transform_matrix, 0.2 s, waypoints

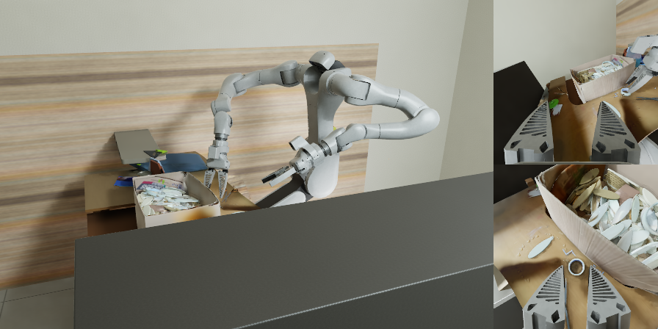R 495 -15 49, 26 37 -89, 82 -58 0, 60. L 352 260 194, 91 -1 -42, -15 -95 -29, 118. Camera 955 1686 830, -32 -88 -34, -94 34 0
right matrix: 0.514 0.817 0.261 0.495 0.727 -0.576 0.373 -0.015 0.455 -0.001 -0.890 0.049; gripper: 0.060
left matrix: 0.395 -0.145 0.907 0.352 -0.326 -0.945 -0.010 0.260 0.859 -0.292 -0.421 0.194; gripper: 0.118

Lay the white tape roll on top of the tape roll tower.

right matrix: 0.513 0.818 0.261 0.501 0.728 -0.576 0.372 -0.007 0.455 -0.001 -0.891 0.044; gripper: 0.059
